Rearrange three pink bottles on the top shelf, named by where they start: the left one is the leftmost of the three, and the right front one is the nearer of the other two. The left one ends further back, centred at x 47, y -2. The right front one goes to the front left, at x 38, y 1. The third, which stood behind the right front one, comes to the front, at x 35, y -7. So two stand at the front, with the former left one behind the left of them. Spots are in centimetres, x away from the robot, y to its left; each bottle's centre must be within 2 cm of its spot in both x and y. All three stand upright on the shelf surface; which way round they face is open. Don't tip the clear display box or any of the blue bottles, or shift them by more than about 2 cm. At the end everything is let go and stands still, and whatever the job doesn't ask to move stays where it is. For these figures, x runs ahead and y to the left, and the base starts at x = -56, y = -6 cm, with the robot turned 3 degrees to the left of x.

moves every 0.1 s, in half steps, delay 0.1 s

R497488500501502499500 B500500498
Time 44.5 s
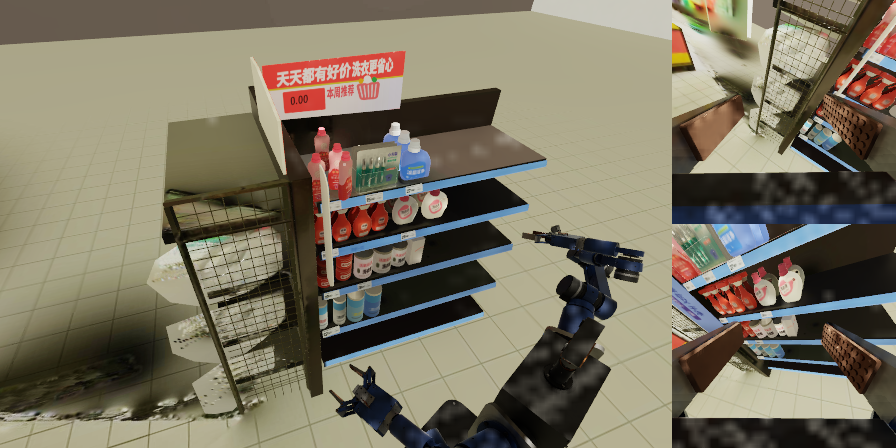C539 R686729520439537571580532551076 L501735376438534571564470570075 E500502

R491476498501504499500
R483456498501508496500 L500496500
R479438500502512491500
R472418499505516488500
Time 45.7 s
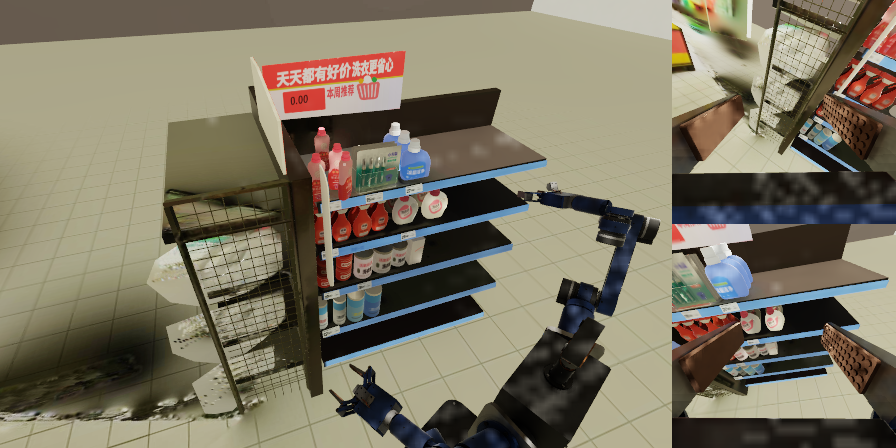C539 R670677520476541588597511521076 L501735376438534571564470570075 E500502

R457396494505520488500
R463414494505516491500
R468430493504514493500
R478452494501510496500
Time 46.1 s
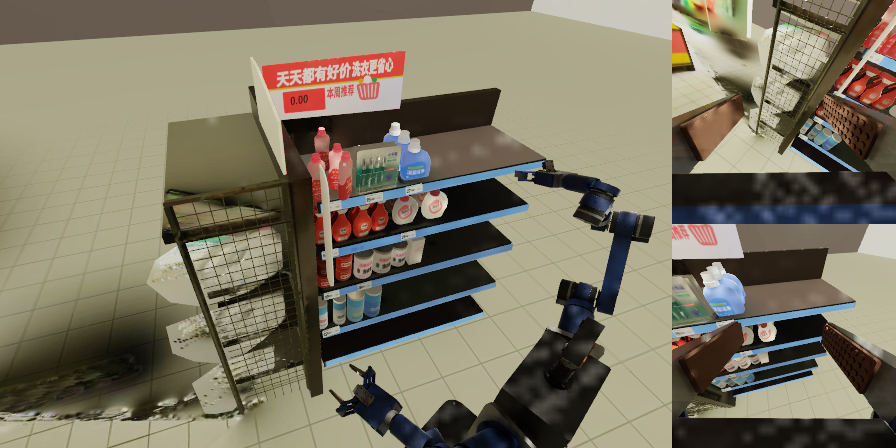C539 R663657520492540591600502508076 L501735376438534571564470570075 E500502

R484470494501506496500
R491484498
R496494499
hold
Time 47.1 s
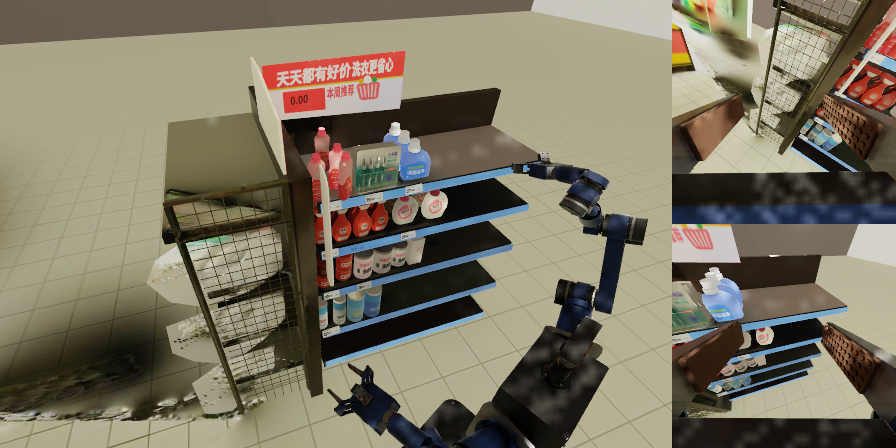C539 R658652520497539592600499504076 L500735376438534571564470571075 E500502

B516511507
B516511507
B516511507
B516511507
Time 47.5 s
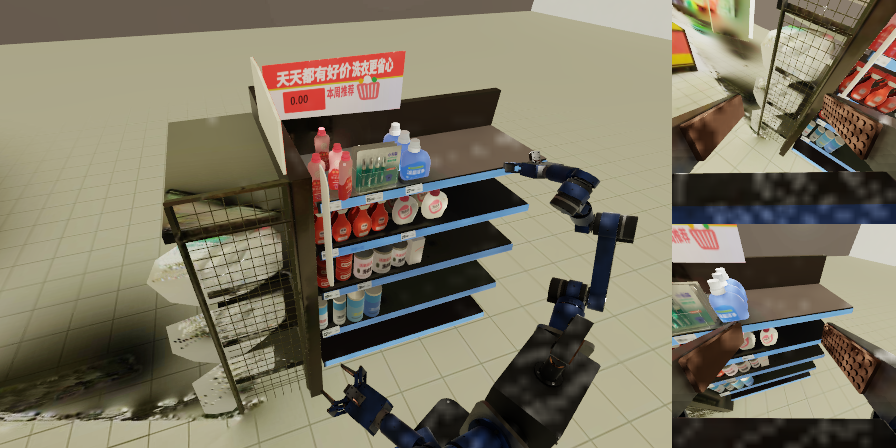C539 R652652521496539592600499505076 L495735376437534570563470571075 E500502

B516511507
B517510507
B517510507
B517510507
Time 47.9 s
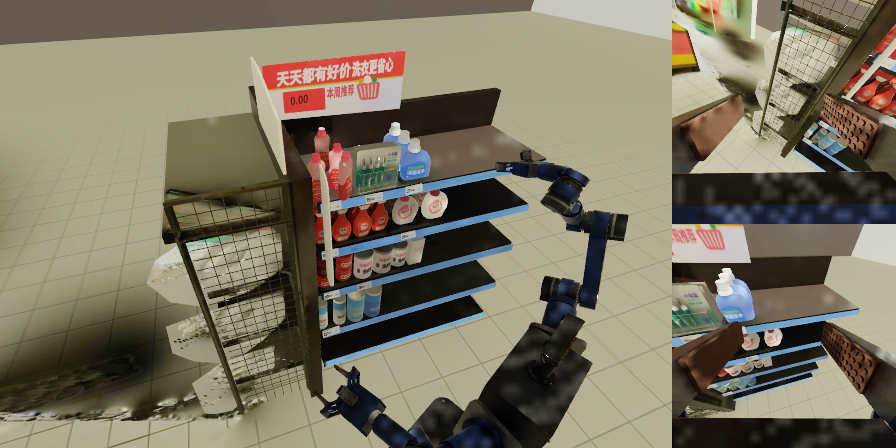C539 R645652523494539592600499506076 L490735375436534569562470572075 E500502

B516511507
B516511507
B516511506
B516511507
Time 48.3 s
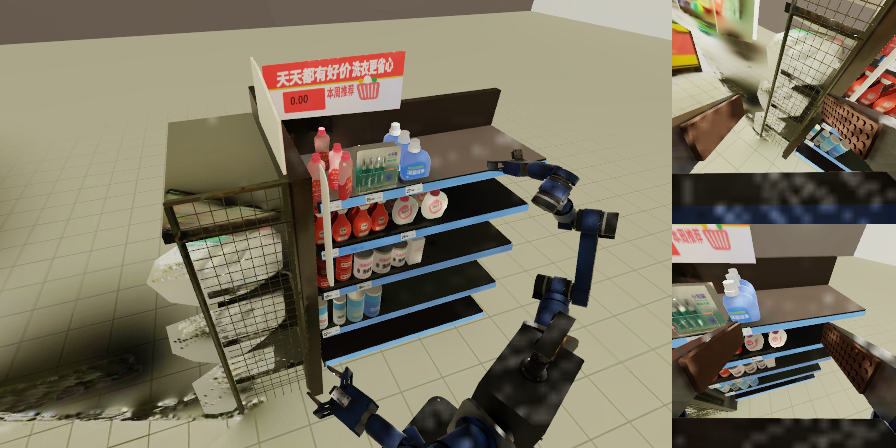C539 R639652524493539592600499508076 L486735375435534568562470573075 E500502

B516511507
B516511507
B516511507
B516511507
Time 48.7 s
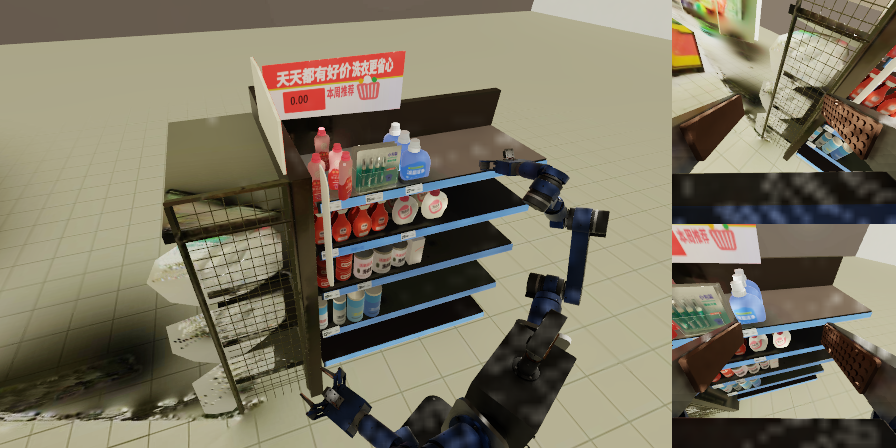C539 R632652525492539592600499509076 L481735374434534567561470574075 E500502

B517510507
B517510507
B517510506
B516511506
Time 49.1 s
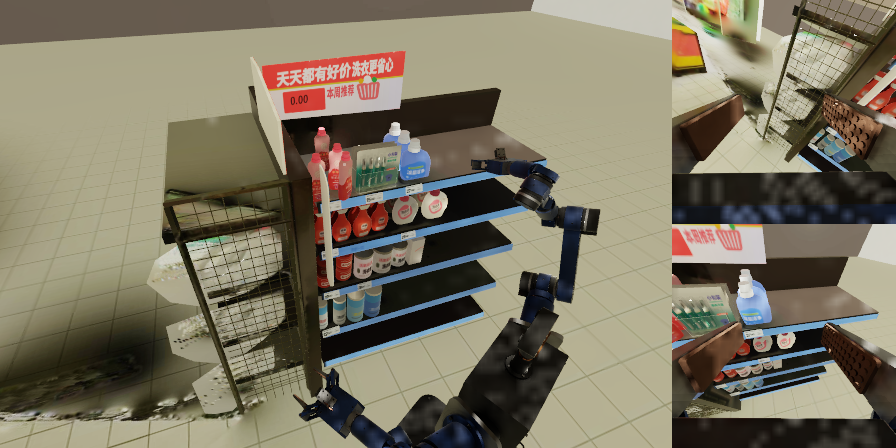C539 R625652527491539591599499510076 L476735373433534567560470575075 E500502

B516511507
B516511507
B516511507
B516511507
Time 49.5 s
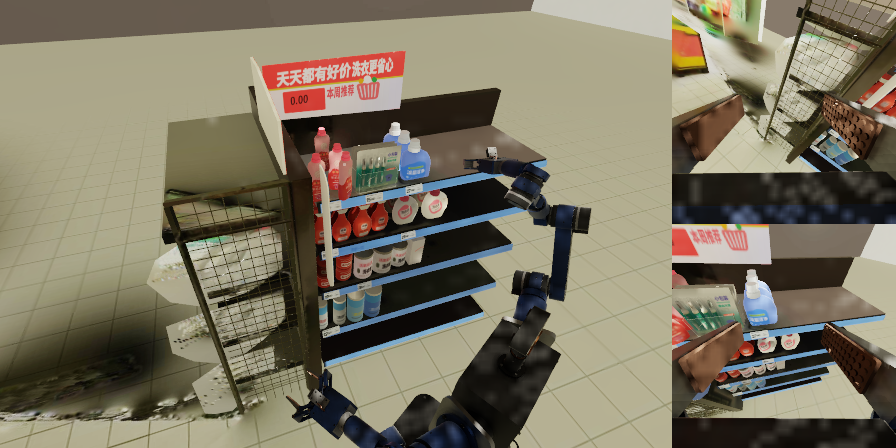C539 R619652528490539591599499512076 L472735372433534566559470575075 E500502

B516511507
B516511507
B517511507
B517510507
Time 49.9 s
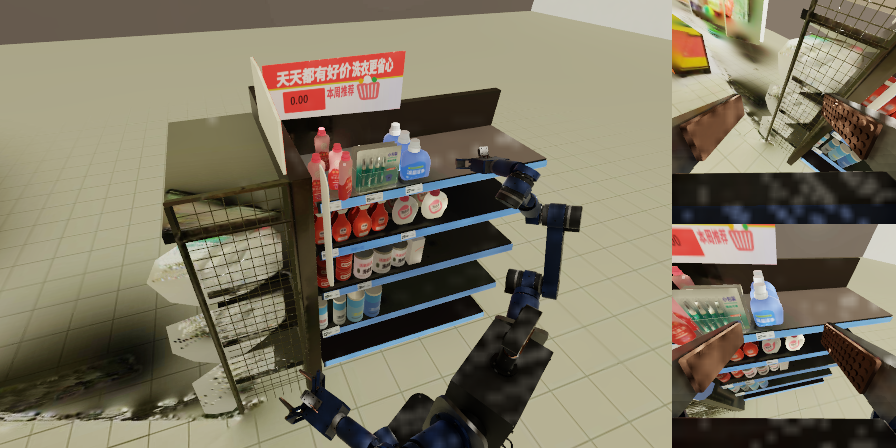C539 R612652529488539591599499513076 L467735371432534565558470576075 E500502

B517510507
B517510507
B516511507
B516511507
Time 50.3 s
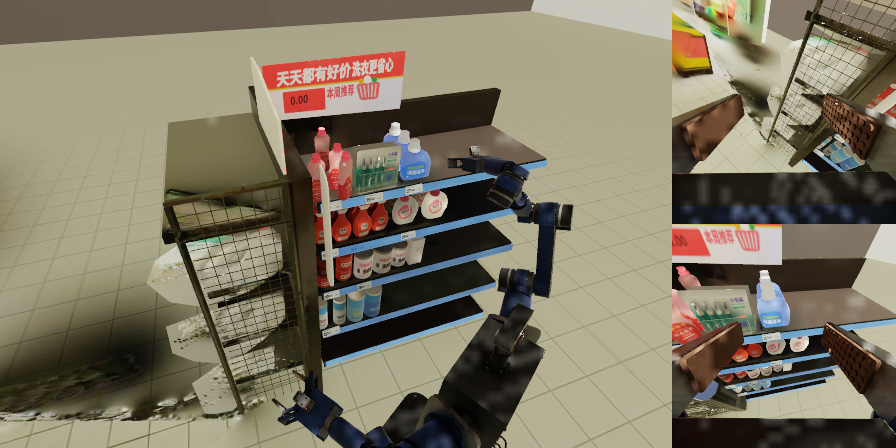C539 R606652530487539591599499514076 L463735370431534564557470577075 E500502

B516511507
B516511507
B516511506
B516511506
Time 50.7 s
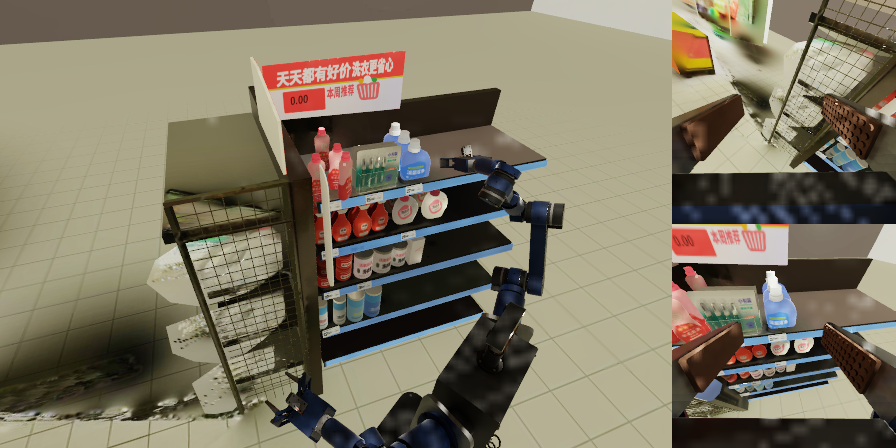C539 R599652530486539591599499515076 L458735369430534563556470578075 E500502

B516511507
B517511507
B517510507
B517510507
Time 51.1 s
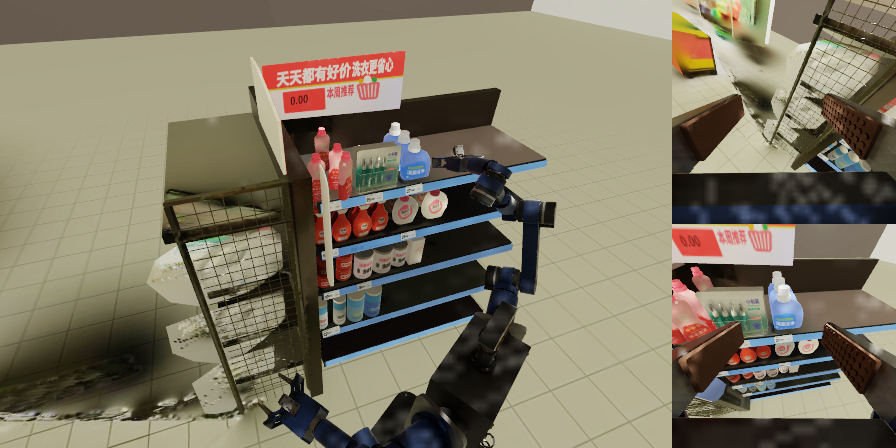C539 R592652531485539591599499517076 L454735368429534562555470578075 E500502

B517510507
B516511507
B516511507
B516511507
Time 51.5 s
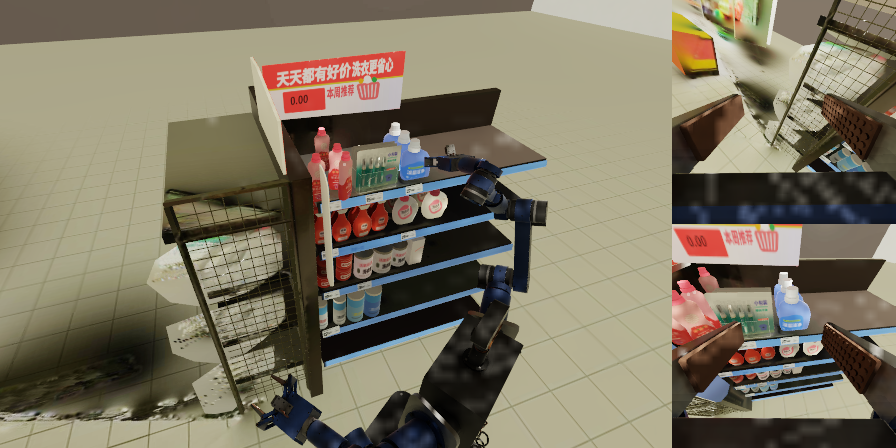C539 R586652532484539590598499518076 L449735367429534561554470579075 E500502

B516511507
B516511507
B517511507
B517511507
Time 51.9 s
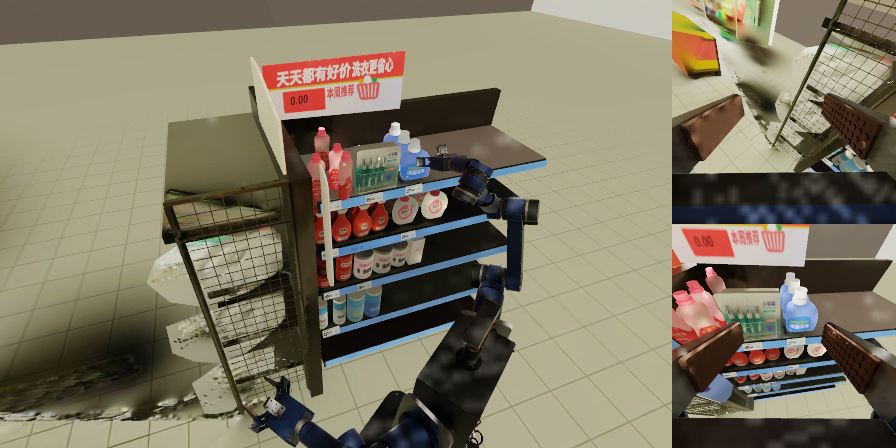C539 R579652532483539590598499519076 L444735366428534560553470580075 E500502

B517510507
B517510506
B516510507
B516511507
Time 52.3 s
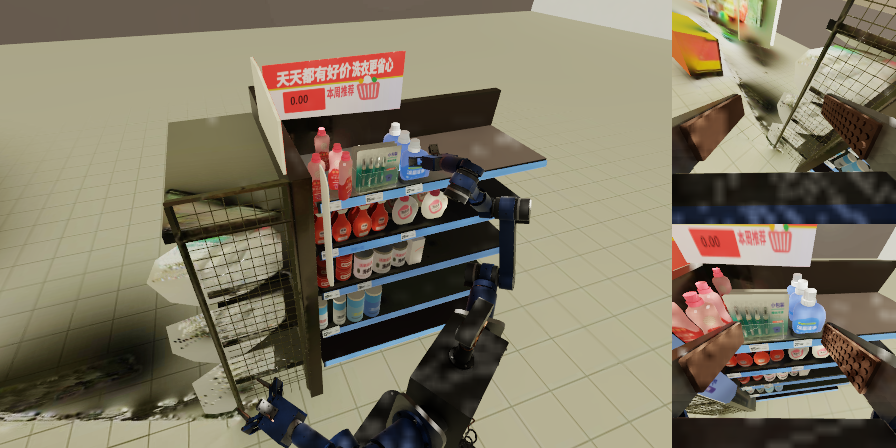C539 R572652533481539590598499520076 L440735365427534559552470580075 E500502

B516511507
B516511507
B516511507
B516511507
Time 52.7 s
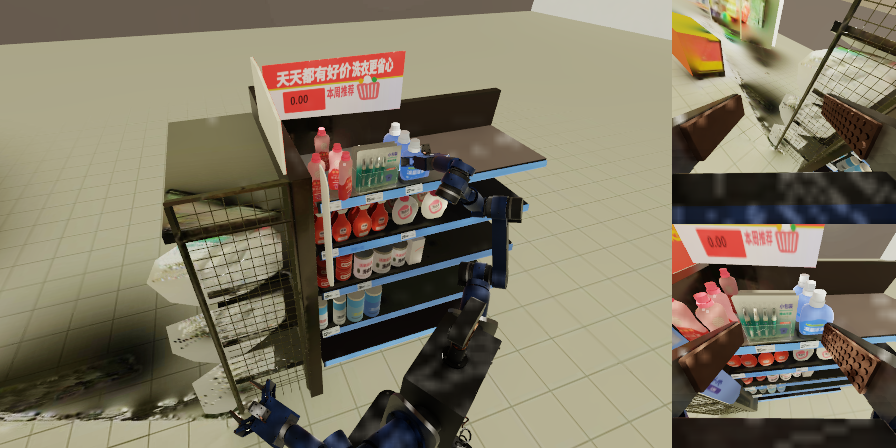C539 R566652533480539590598499522076 L435735363426534558551470581075 E500502

B517511507
B517510507
B517510506
B517510506
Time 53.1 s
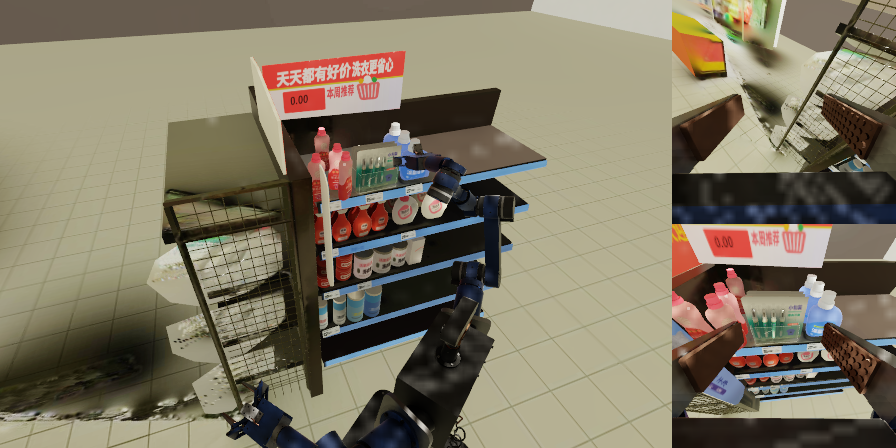C539 R559652533479539589597499523076 L431735362425534557549470582075 E500502

B516511507
B516511507
B516511507
B516511507
